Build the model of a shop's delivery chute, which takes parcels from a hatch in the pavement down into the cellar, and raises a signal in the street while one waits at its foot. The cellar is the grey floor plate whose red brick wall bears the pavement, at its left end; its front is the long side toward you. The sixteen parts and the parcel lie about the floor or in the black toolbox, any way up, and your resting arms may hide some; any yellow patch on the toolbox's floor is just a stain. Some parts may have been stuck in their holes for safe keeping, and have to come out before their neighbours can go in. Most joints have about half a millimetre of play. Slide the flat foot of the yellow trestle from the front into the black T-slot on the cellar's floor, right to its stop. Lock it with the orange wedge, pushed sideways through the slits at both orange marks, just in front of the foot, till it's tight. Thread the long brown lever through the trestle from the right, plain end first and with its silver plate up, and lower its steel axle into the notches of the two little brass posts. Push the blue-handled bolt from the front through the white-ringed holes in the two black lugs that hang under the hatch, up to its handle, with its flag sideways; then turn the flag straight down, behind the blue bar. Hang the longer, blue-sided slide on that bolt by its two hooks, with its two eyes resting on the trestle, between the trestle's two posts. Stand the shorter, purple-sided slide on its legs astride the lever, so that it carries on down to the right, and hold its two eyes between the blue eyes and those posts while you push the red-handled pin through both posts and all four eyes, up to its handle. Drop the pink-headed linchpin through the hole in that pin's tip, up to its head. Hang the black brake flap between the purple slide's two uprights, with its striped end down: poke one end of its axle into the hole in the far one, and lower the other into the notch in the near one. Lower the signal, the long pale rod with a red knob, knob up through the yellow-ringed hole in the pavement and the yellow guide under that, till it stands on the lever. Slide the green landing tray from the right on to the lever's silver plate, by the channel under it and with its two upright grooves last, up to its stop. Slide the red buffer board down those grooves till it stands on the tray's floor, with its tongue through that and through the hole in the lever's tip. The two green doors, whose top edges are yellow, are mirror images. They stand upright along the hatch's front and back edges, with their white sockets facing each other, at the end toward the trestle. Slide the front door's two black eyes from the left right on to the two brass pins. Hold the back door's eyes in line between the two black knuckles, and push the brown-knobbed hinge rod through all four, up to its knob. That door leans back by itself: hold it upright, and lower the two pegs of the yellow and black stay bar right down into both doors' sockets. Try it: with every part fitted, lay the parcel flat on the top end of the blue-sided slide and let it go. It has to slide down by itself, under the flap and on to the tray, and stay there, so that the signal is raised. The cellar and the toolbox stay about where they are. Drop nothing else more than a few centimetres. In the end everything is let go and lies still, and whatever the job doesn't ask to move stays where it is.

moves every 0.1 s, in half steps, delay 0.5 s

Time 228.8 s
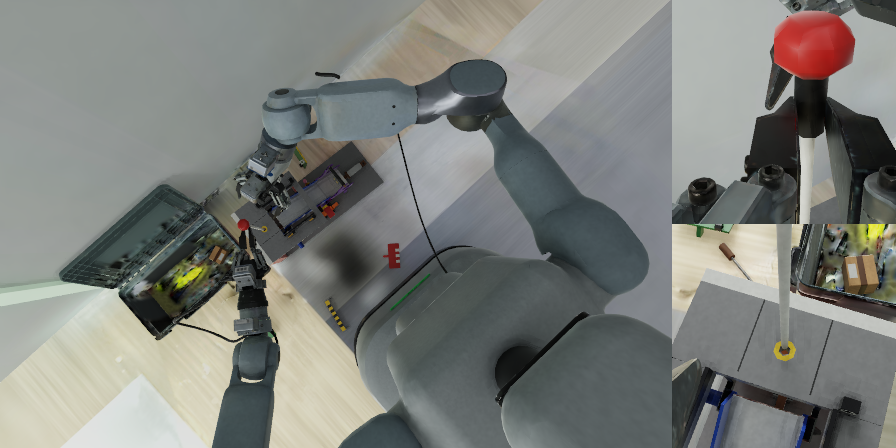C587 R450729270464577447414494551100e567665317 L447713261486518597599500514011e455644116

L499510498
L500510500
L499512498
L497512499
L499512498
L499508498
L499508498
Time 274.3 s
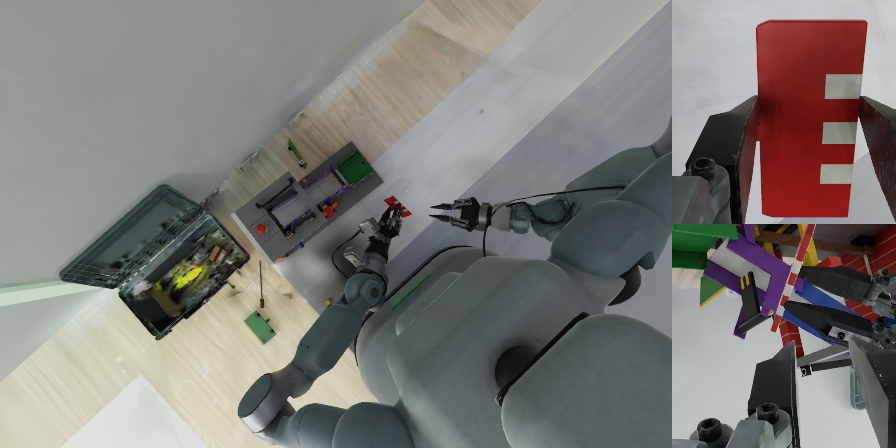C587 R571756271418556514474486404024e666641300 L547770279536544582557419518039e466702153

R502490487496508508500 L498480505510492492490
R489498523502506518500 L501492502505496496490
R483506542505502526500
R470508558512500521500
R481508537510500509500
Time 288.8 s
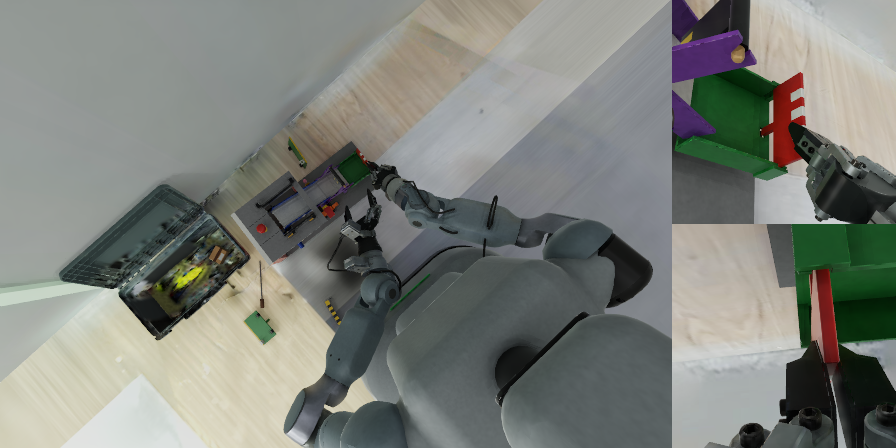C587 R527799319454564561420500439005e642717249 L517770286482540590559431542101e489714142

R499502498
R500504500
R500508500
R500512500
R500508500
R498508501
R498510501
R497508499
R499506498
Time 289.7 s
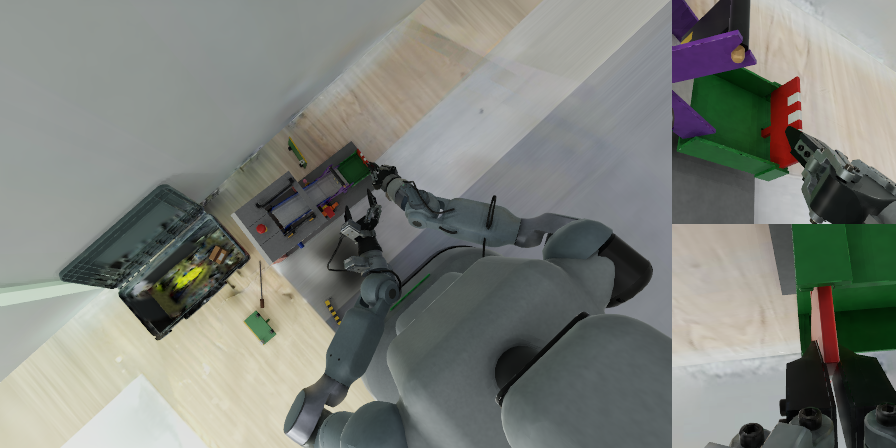C587 R528801319454564561420500439005e642717249 L517770286482540590559431542101e489714142

R498506501
R500506500
R499504498
hold
hold
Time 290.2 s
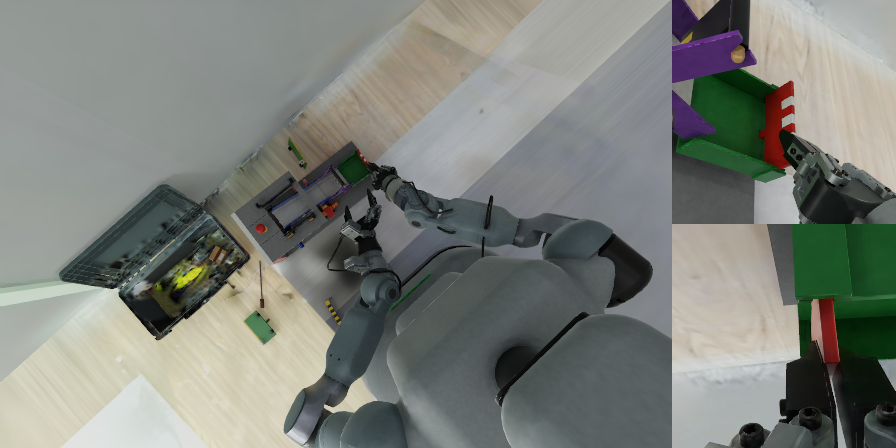C587 R528802320454564561420500440005e641717249 L517770286482540590559431542101e489714142

R499494498
R499486498
R499480498
R503480501
R503486503
R503492503
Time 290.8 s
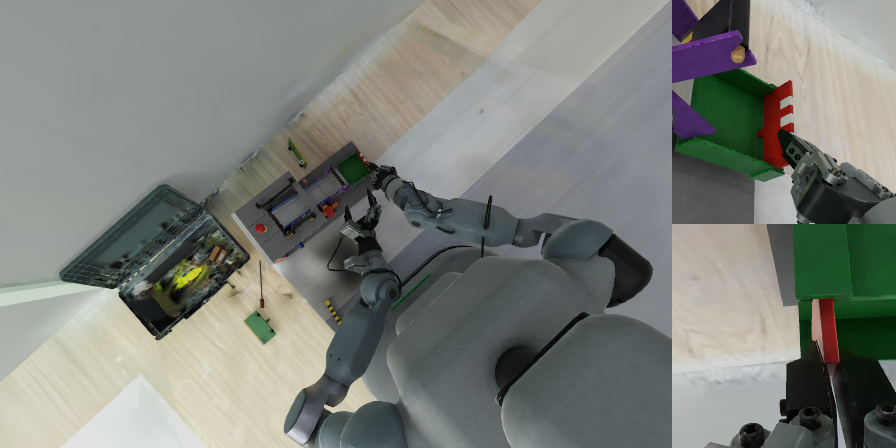C587 R527802320454564561420500439005e641717249 L517770286482540590559431542101e489714142

R505498502
R505498502
R503498503
R503498503
R503498503
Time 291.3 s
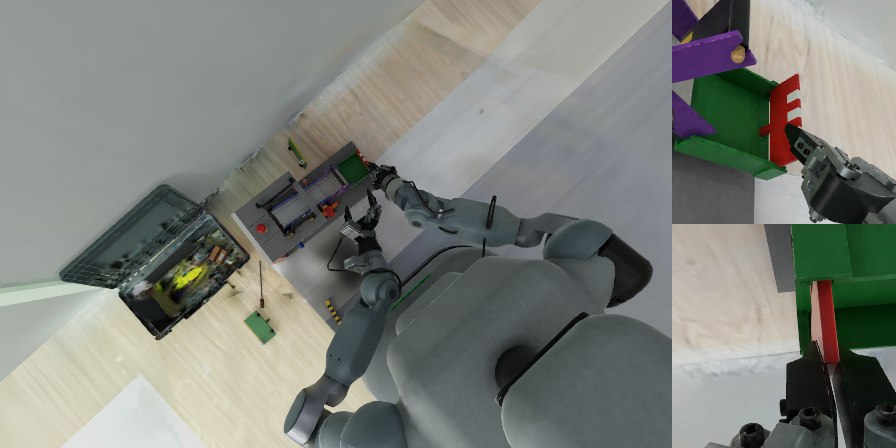C587 R527800319453564561421500439005e642717249 L517770286482540590559431542101e489714142

R503498503
R503498503
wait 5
R500502500
R500504500
R500508500
R497514499
R495510498
R495510498
R493510498
R494510496
R494506496
R494506496
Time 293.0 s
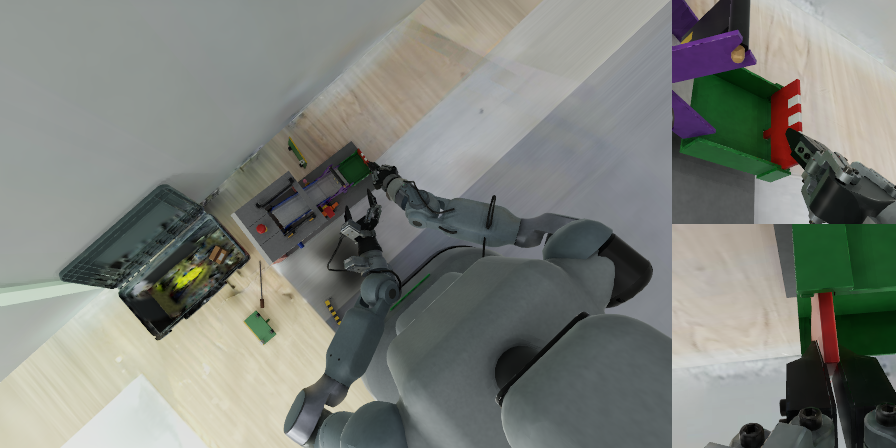C587 R528801320454565561420500440005e642717249 L517770286482540590559431542101e489714142

R494506496
R494504496
R494504496
R494504496
R494504496
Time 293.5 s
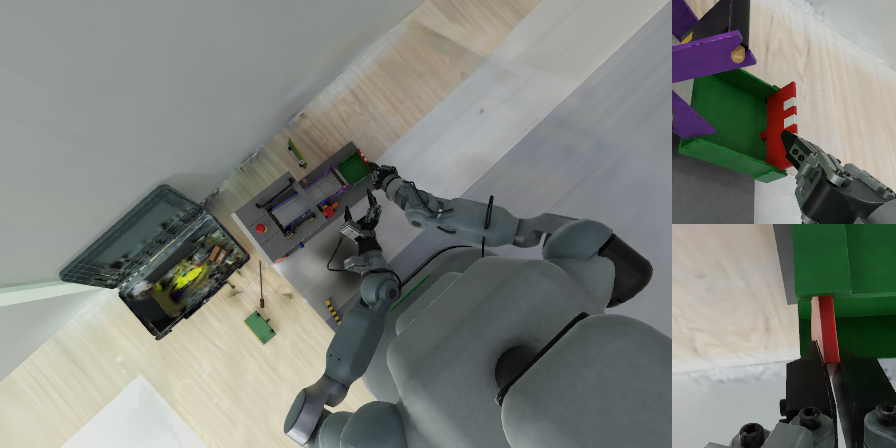C587 R528802320454564561420500440005e641717249 L517770286482540590559431542101e489714142

R494502496
R494502496
R494502496
R494502496
R494502494
R494502494
R494502494
R494502494
R494494496
R494486496
R494480496
R497478497
R500488500
R501494502
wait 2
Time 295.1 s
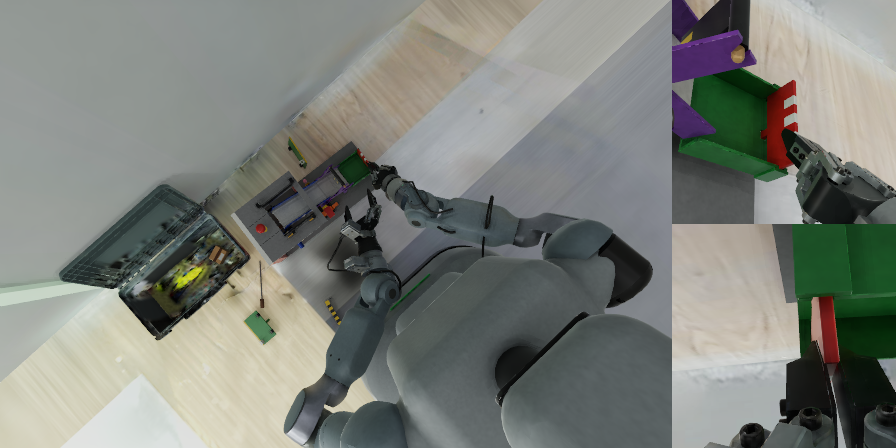C587 R527801319454565561421500439005e642717249 L517770286482540590559431542101e489714142

R502500499
R502502499
R501508502
R501512502
R498508501
R496508499
R495510498
R497510497
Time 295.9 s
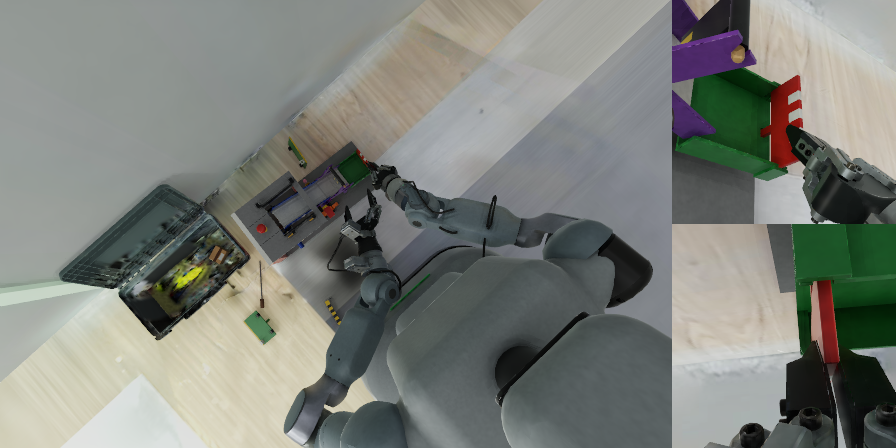C587 R528800319454565561420500439005e642717249 L517770286482540590559431542101e489714142

R495506498
R495506498
R497506497
R496504495
R496502495
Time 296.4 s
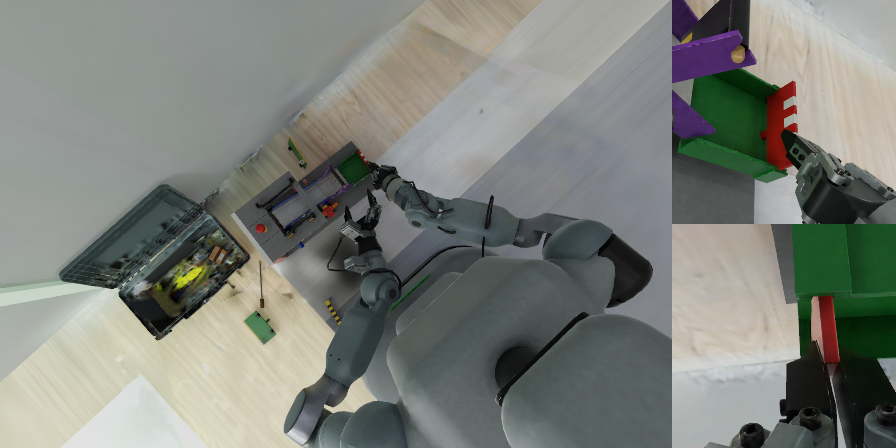C587 R528802320454565561420500440005e641717249 L517770286482540590559431542101e489714142

R496502495
R496502495
R496502495
R496502495
R496502495
R496502495
R497502497
R497502497
R496502495
R496502495
R497494497
R497486497
R497480497
R497478499
R503486503
R501492504
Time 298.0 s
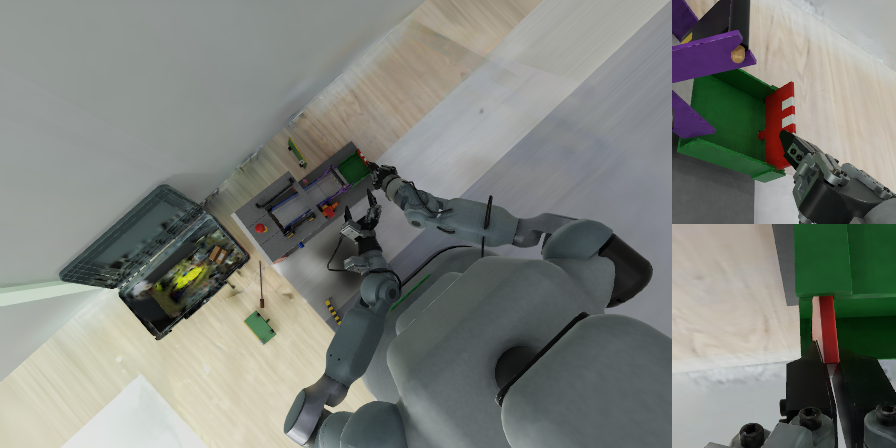C587 R528803320454564561420500440005e641717249 L517770286482540590559431542101e489714142

R503496503
R503496503
R503496503
R502496506
R502496506
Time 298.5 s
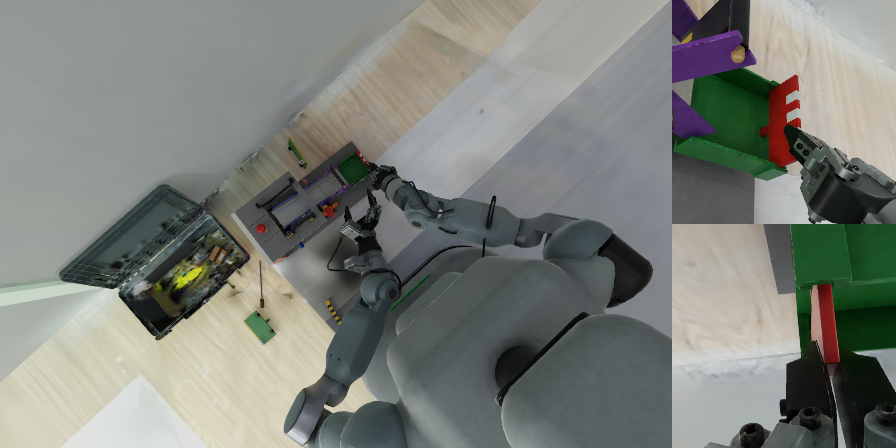C587 R527800319453565560421500439005e642717249 L517770286482540590559431542101e489714142

R501498504
R501498504
R501498504
R501498504
R501498504
R501498504
R501498504
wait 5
R499502498
R497506499
R497510497
R494512496
R494512496
R494512496
R494512496
R494510496
R496508495
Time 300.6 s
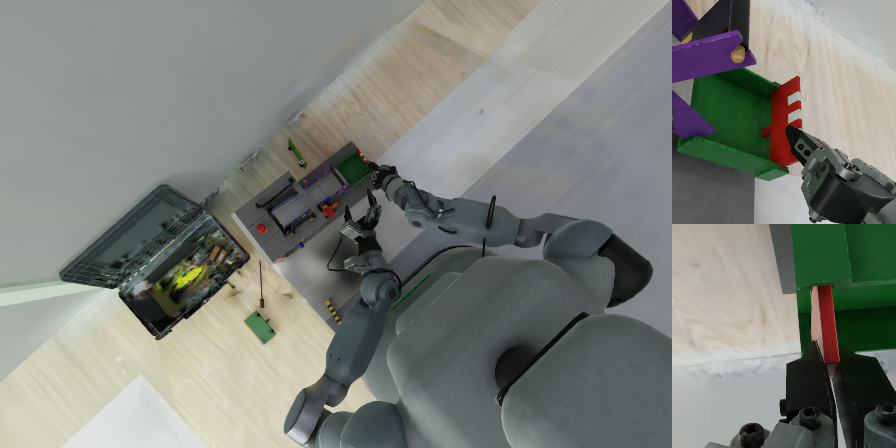C587 R527801320454564561420500440005e642717249 L517770286482540590559431542101e489714142

R497504497
R497502497
R497502497
R497502497
R497502497
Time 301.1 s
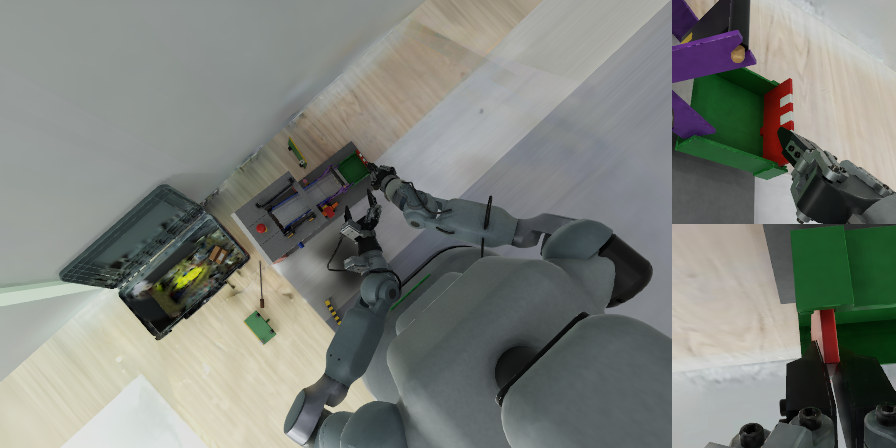C587 R527803319454564561420500440005e641718249 L517770286482540590559431542101e489714142

R497502497
R497502497
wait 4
R499500498500500500522
R499500498500500500522
R500500500500500500518
R504498505500502500506
R504498505
R504498505
R505498507
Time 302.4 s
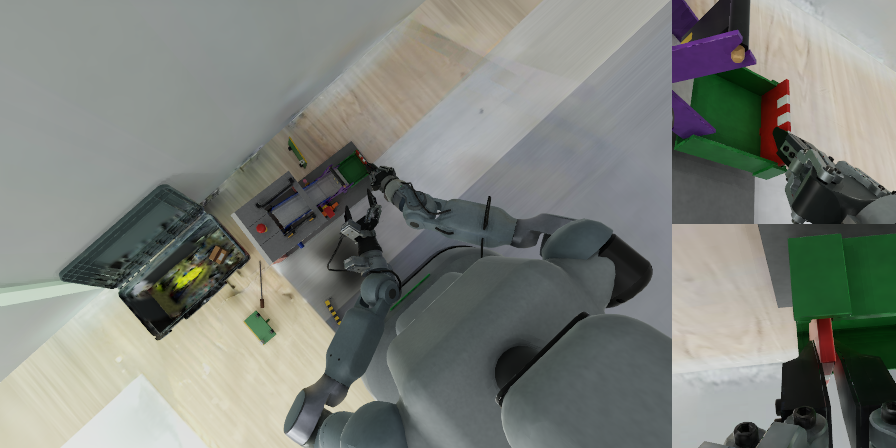C587 R526803318453565561421500439020e640718249 L517770286482540590559431542101e489714142

R505498507
R504498505
R503498503
hold
hold
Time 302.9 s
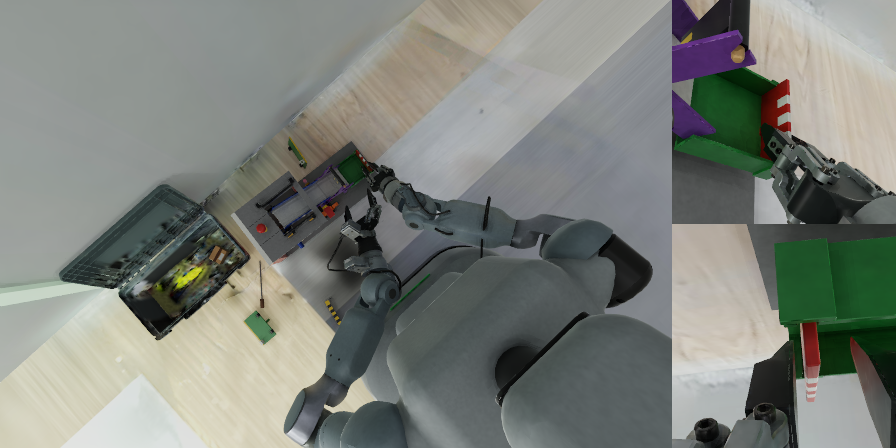C587 R526803318454565560420499439025e640718249 L517770286482540590559431542101e489714142

hold
hold
hold
hold
R505496496 L497500492499504503500
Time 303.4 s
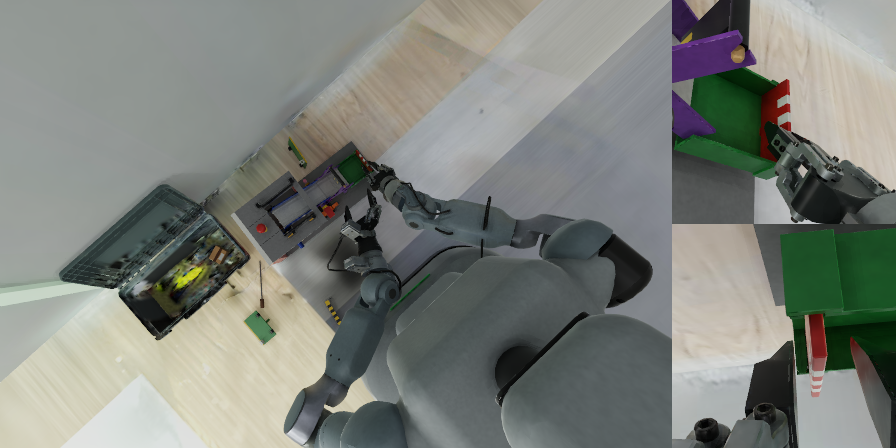C587 R526803319454565561420500440025e641717248 L517770286482540590559431542101e487713141

R510490492 L495500487495506504500
R518478479 L488498468492512507500
R525466468 L486494456491516510500
R522468467 L479496442488520513500
R518472472 L481494437486524514500
R511480483 L483494453491518510500e467454461
R504490492e509494507 L485492452491518510500e473454461
Re504498511 L482494438488522513500
R496498499 L478496446490518512500
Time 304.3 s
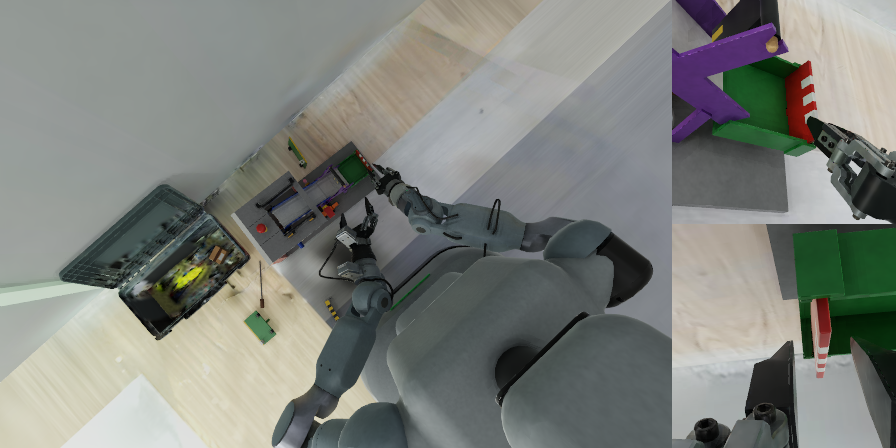C587 R531798314454565561420500440025e646715247 L514770277490546588569439540101e480707135

R496498499 L482492449489518510500
R496498499 L482494438486524514500
R496498499 L481494447490520512500
R496498499 L480496450489520510500
R496498499 L478500440488522513500
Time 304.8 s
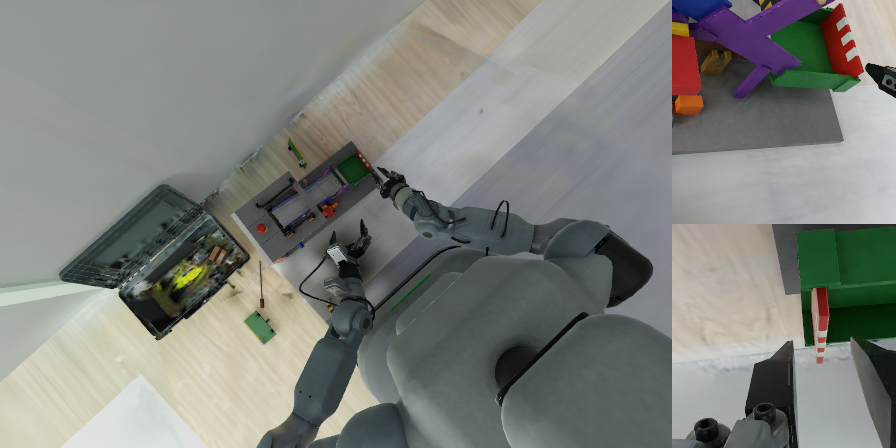C587 R533795312454565561420500440025e649713246 L509770263500555584581451533101e470692126

R496498499 L473498448490518512500e487444475
L475504449489520510500
L465506445490522512500
L459510447490520512500
L455514452491520512500
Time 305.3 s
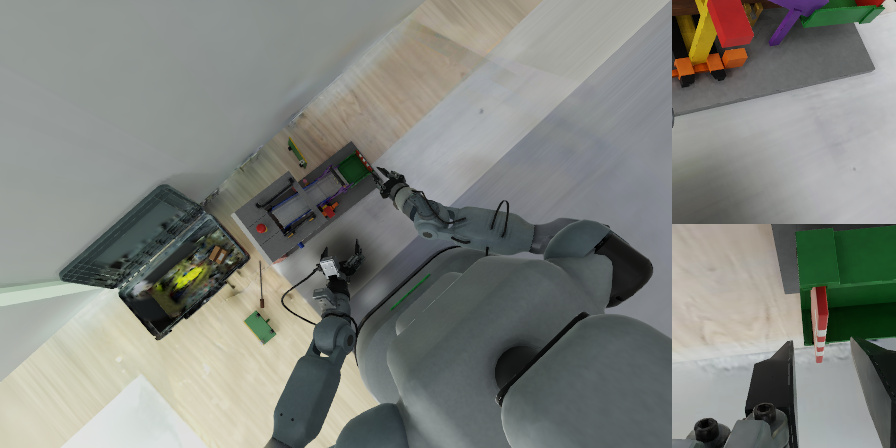C587 R533795312454565561420500440025e649713247 L503770248508564576591464521101e463677120

L451516452491522512500
L441520449490522512500
L442520451491520512500
L440522452491520512500
L439524450491522512500
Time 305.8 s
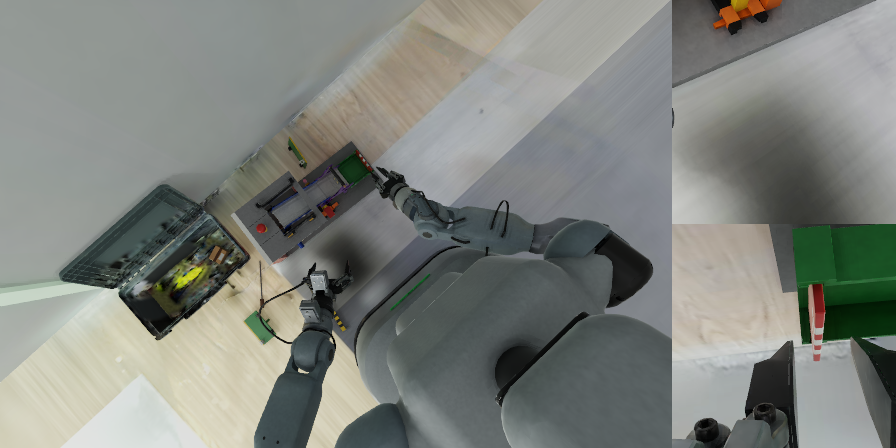C587 R533795312454565561420500440025e649713247 L497772235516572568596473506101e460663116

L457514469495512508500
L457516469495512508500
L456518461493520509500
L437524448491520512500
L455514469495512508500
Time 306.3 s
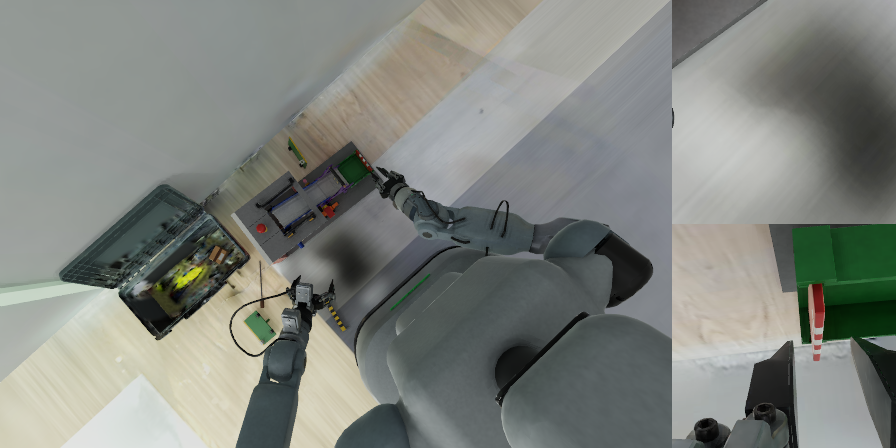C587 R533795312454565561420500440025e649713247 L485777222522578558597482487101e458655114

L457514469495512508500
L454516461495518508500
L437522450491520512500
L457514469495512508500
L458512473496512508500
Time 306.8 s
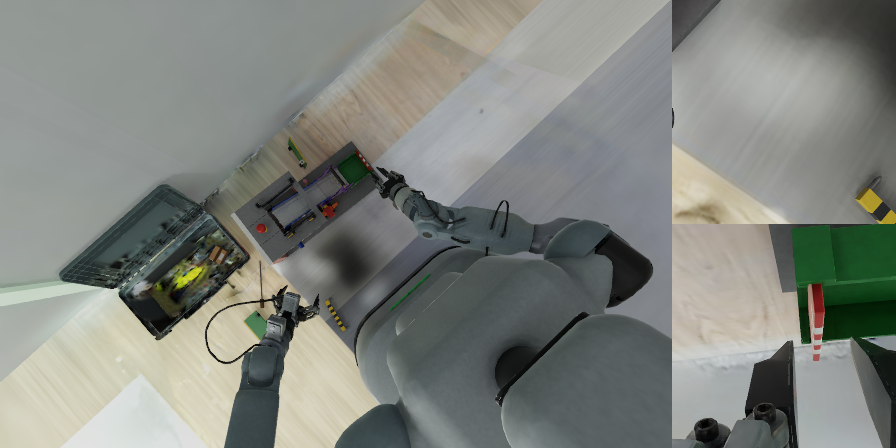C587 R533795312454565561420500440025e649713247 L474782213524583550596488475101e458652114

L455516459495520508500
L440522452491522512500
L460514472495512508500e505510496
L461512474496512508500e507512495
L457518458493518509500
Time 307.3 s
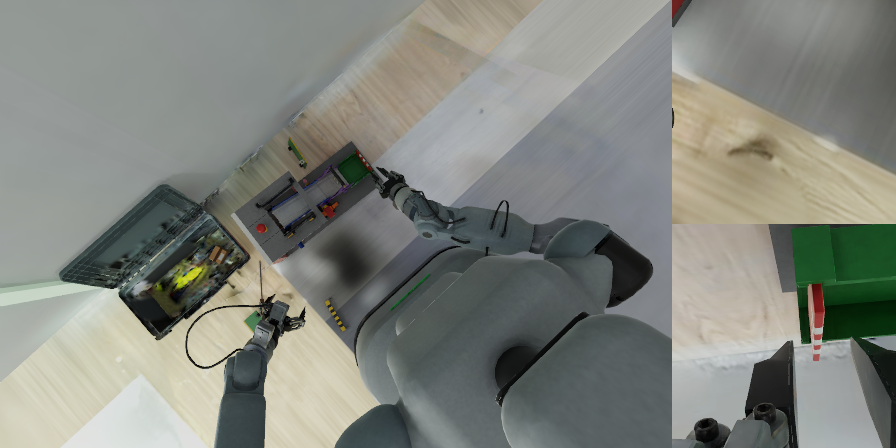C587 R533795312454565561420500440025e649713247 L465785204526587542591492460101e458651114

L443522448491520510500
L464512471496512506500
L460512472496512508500
L457516464495518508500
L453518459493516509500
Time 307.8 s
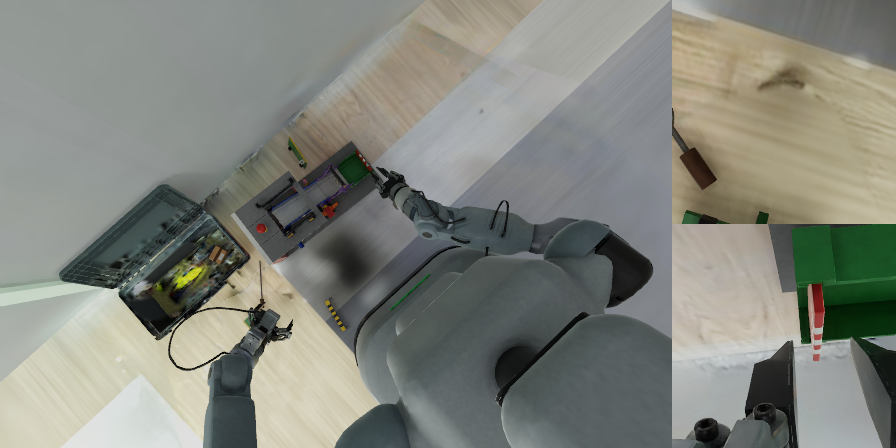C587 R533795312454565561420500440025e649713247 L454790194524591532584497446101e458653114

L466514472496512506500
L475510477495510504500
L475510479495508504500
L479508484498508505500
L484506485499508503500
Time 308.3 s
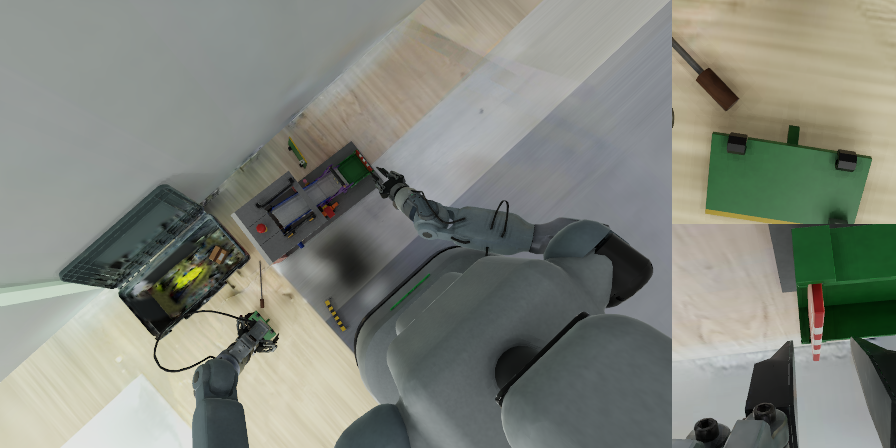C587 R533795312454565561420500440025e649713247 L444794184522595524575499434101e458655115

L487504488499506503500
L488504490
L491504493498504501500
L488504491
L489504493499504503500
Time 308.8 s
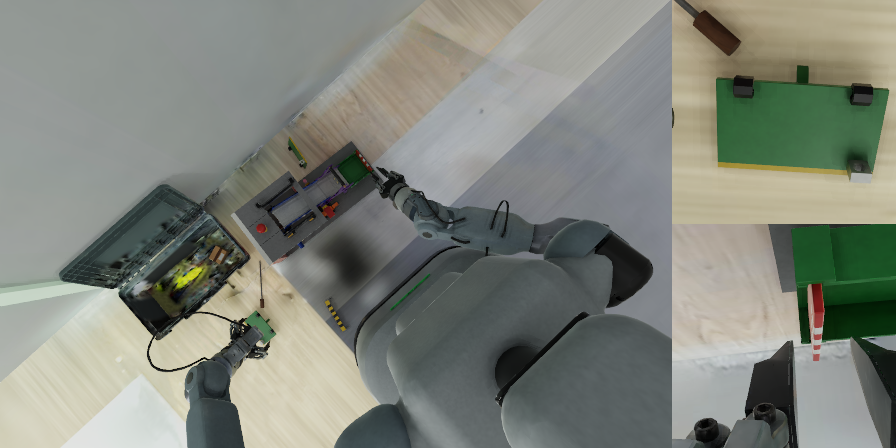C587 R533795312454565561420500440025e649713247 L439796180521596520570499428101e458656115

L490504491
L497502497
hold
hold
hold
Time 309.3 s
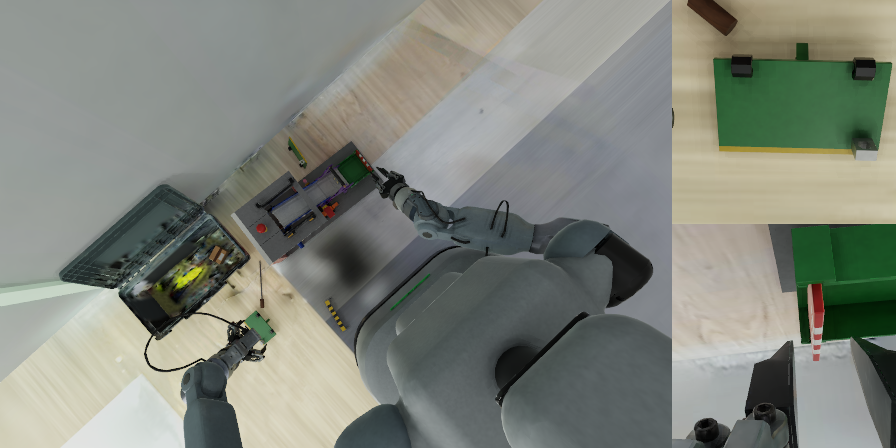C587 R533795312454565561420500440025e649713247 L436797177520596517567499426101e457657116

L501510502
L503520503
L508542505
L509554507500502500500
L510540503
L504532501
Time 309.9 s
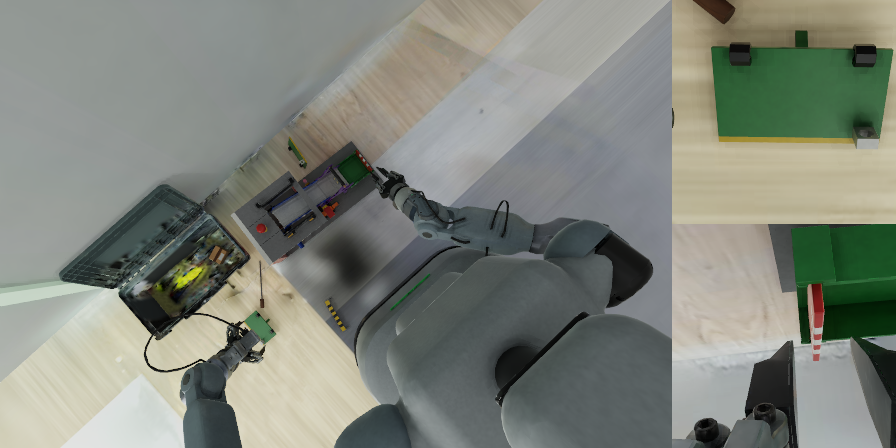C587 R533795312454565561420500440025e649713247 L436798177520597517567500426101e458659116

L503532501
L508532505
L505524502
L503520501
L503516501
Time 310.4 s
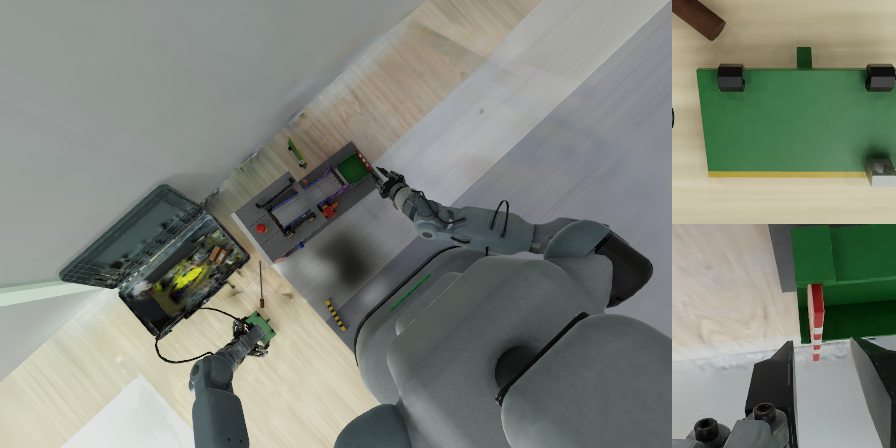C587 R533795312454565561420500440025e649713247 L437808178520597517566500425101e458666119

L503514501
L501512502
L501512502
L501510502
L501510502
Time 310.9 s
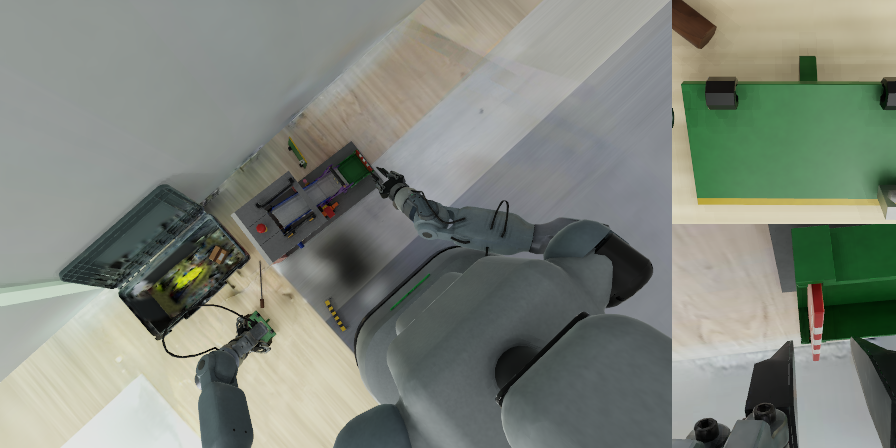C587 R533795312454565561420500440025e649713247 L439814179520597517566500425101e458671121

L500506500
hold
hold
hold
hold
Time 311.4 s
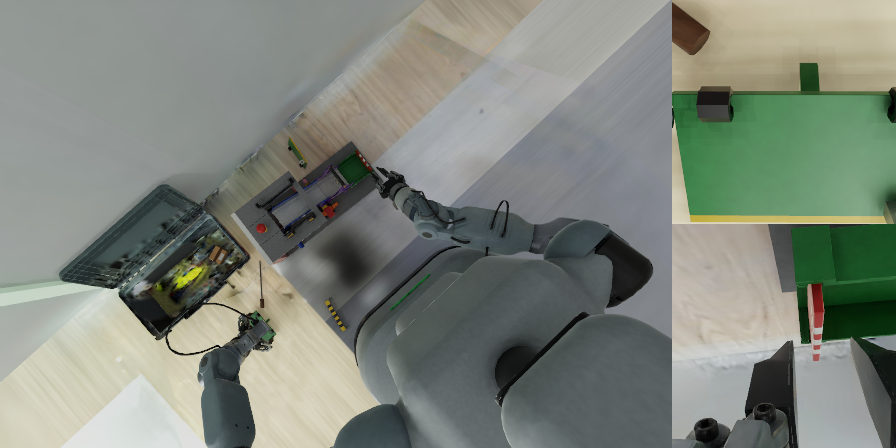C587 R533795312454565561420500440025e649713247 L439817180520597517566500425101e459673122

L500500500500500500460
L500500500500500500460
L500500500500500500460
L500500500500500500460
L500500500500500500460
L500500500500500500460
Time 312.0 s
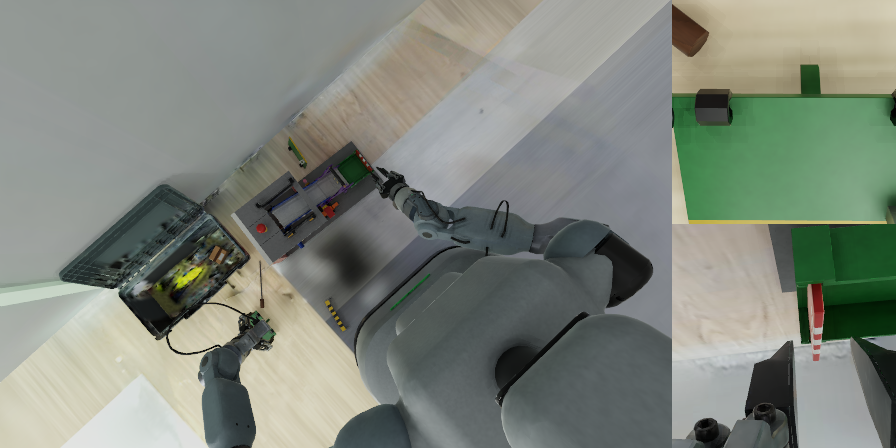C587 R533795312454565561420500440025e649713247 L439817180520596517566500425092e459673122

hold
hold
hold
hold
R503500501498502501500 L500496500
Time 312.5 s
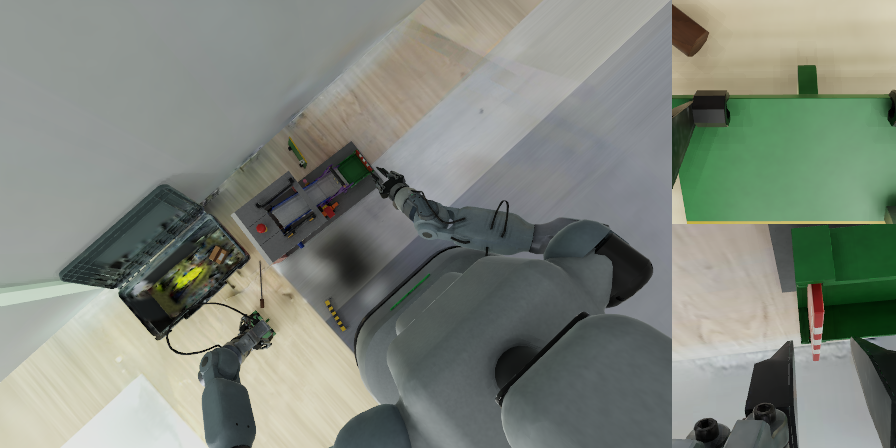C587 R533795312454565561420499440025e649713246 L439817180520596517566500425086e459673122

R506500500496504499500 L500492500
R514498503490510502500 L500478500
R524496506484514504500 L503466501
R531494510478518504500 L512454510499496496490
R536492512474522503500 L526448518498492494490
R535488515474524505500 L541450530499488492490
R534488513474524505500 L552454537498486490490
R529492511482516502500 L546468528497490492490
R526492512486514503500 L547476530497488492490
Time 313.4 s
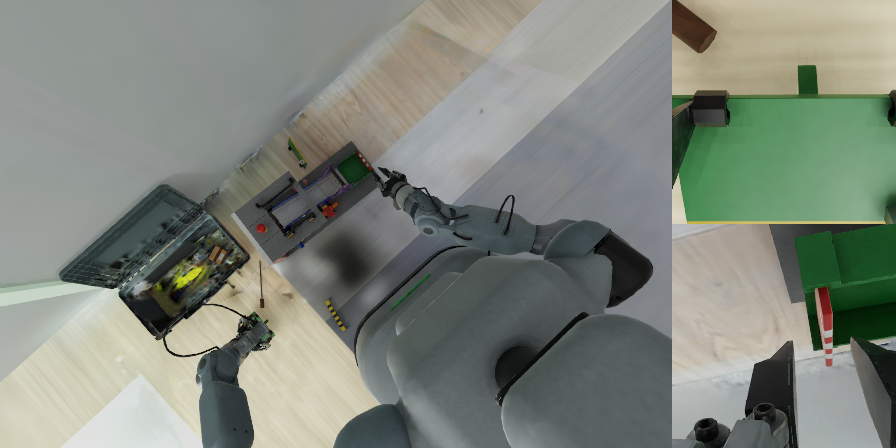C587 R536795312458571556415491448025e649713245 L440811180520596517567499426086e458669120

R528496507482516502500 L555478533496484489490
R529494509480518503500 L564478541496484489490
R527492511482518504500 L563478545496482489490
R529494511482518502500 L568478546496482489490e509518497
R531496508480516503500e503500508 L565480545496482489490e511522496
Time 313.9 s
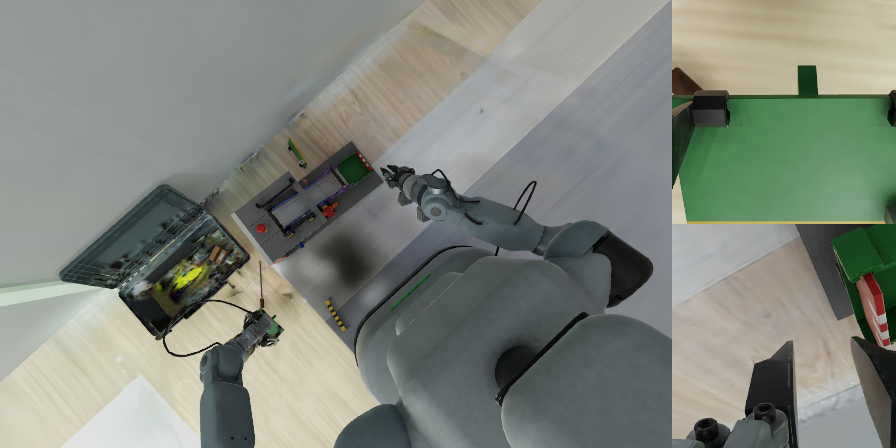C587 R543793313464581546408477468025e649713240 L451801188525595517576491436086e458664118

R519494510490510502500e508496516 L544486529499488492490
R521492516492510501500 L542486527499490492490
R519494506482514502500 L550484533495484491490
R527492511480516503500 L565478545496482489490
R515492512490510502500e510494522 L542484529499490492490
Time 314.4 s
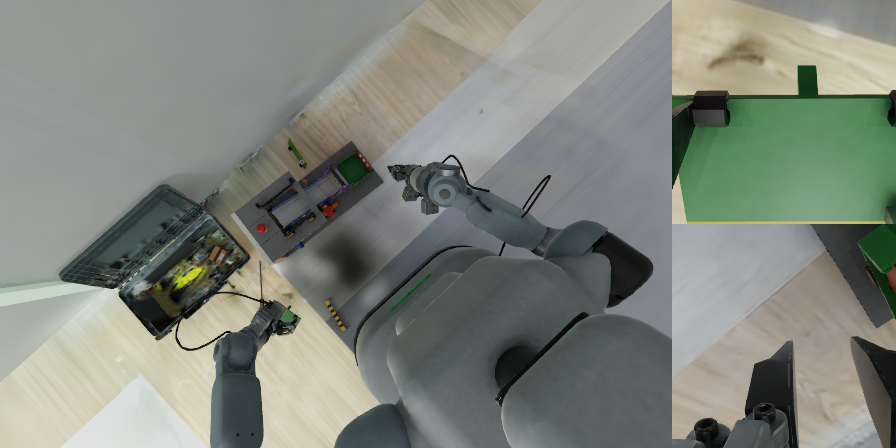C587 R549792313466587536406470485025e648714238 L464797197530594517584482449086e459666118

R517492507489510500500e516490526 L540486528497490492490
R520492497484512502500 L550484533495482491490
R524490502482514502500 L568478546498482488490
R518494504489510500500 L541486526499490492490
R517492500487508500500e513490523 L542486527497490492490
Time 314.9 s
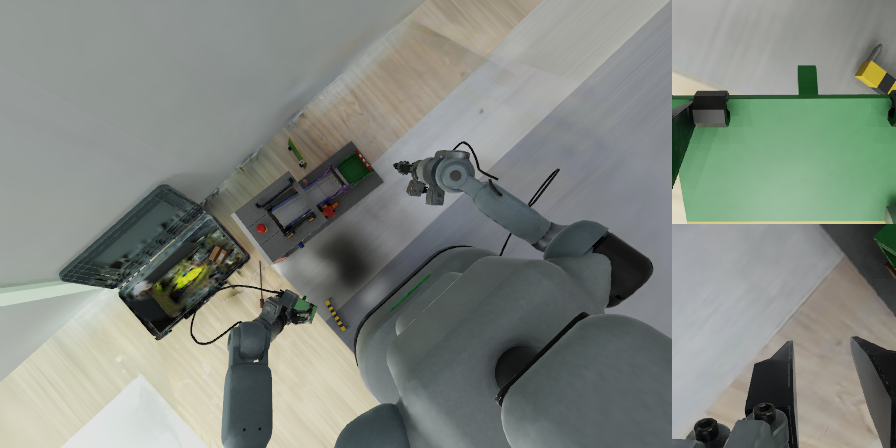C587 R553791315468590529406467499025e648714239 L476793204535592519588475459086e460670118

R519490489481512500500e518486527 L550484533495482491490
R529488498480514499500 L568478546498482488490
R515492499487508500500 L540486524497490492490
R517492500489508500500 L535488521496492495490
R523492487481510500500e520484525 L545488535494486494490
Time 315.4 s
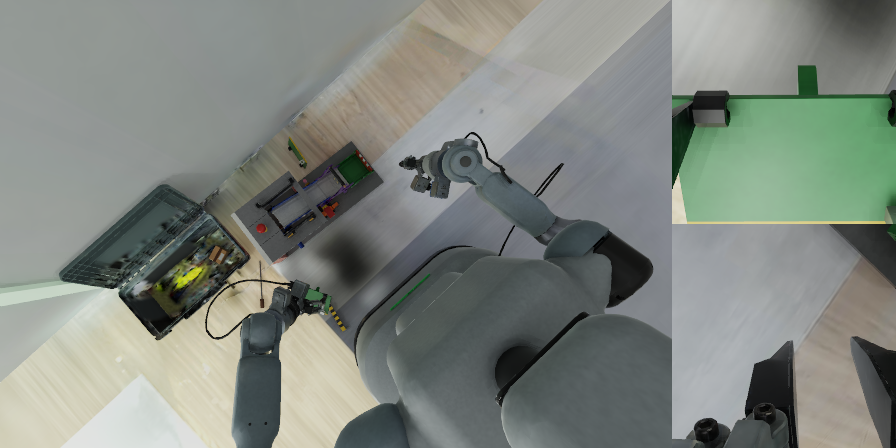C587 R556789312468593517407466513025e649713243 L486791211538590520591467473086e461673120

R528488488479514501500e527478533 L562484541492486490490
R533490490478512497500 L557486545493488492490
R530492483476512498500 L554490549492488495490
R528490490478514499500e527474533 L555490552491490493490e473510572
R528490490478514499500e536462542 L552492556489490493490
